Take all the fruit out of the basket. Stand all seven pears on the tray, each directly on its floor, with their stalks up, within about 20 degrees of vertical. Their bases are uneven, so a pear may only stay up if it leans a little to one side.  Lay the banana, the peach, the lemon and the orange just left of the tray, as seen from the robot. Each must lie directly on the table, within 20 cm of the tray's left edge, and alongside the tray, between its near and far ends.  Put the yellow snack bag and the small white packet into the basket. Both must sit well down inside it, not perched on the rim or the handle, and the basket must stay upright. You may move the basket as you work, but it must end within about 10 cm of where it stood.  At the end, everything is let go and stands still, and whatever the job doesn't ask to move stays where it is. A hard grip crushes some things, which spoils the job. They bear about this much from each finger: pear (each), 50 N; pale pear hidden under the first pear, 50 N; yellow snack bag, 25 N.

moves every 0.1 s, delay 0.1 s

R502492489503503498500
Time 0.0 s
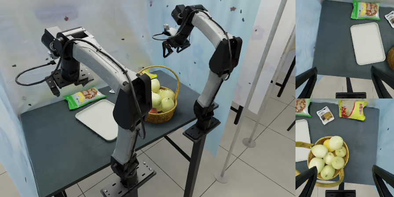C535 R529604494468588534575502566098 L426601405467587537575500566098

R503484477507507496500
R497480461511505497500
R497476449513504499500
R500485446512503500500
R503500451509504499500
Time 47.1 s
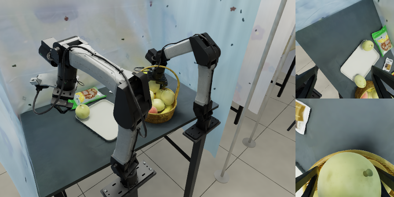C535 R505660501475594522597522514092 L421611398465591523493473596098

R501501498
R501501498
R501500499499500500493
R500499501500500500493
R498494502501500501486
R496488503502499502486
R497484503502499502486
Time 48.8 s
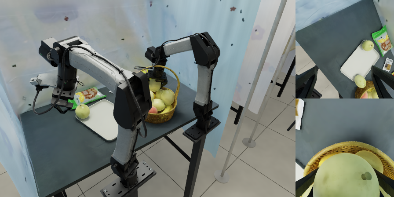C535 R508657498480597515598518511076 L421611398465591523493473596098

R489474514510498507490
R490477512509499506490
R493482509507499505490
R494485509507499504490
R495489508505499504490
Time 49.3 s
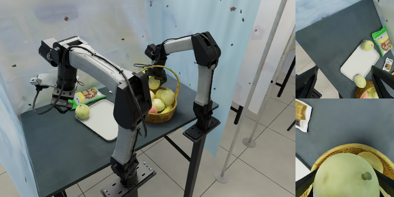C535 R506653499477596518597521512076 L421611398465591523493473596098

R496494505504499502490
R498498503
R498499502
R500500502
hold
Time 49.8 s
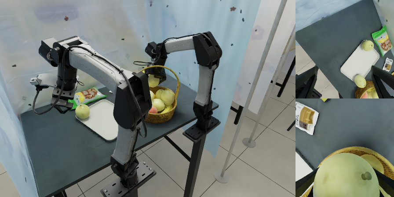C535 R505651501475594522596523514076 L421611398465591523493473596098

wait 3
R498494502501499500490
R495488504501497500490
R480483510505492501490
R468484512507488501490
R449493508510481499490
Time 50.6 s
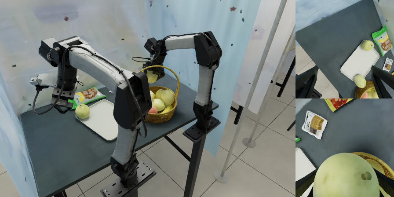C535 R501644505470591528595526519076 L421611398465591523493473596098

R434504504511476498490
R425511500513473498490
R423509500515472499490
R425505497518471500490
R425503495519471501490
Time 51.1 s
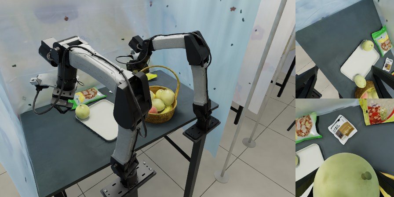C535 R475641504459586531583521552076 L421611398465591523493473596098

R427503486520471502490
R428505480521472503490
R432507471522472503490
R434508466523472504490
R437509462523473506490
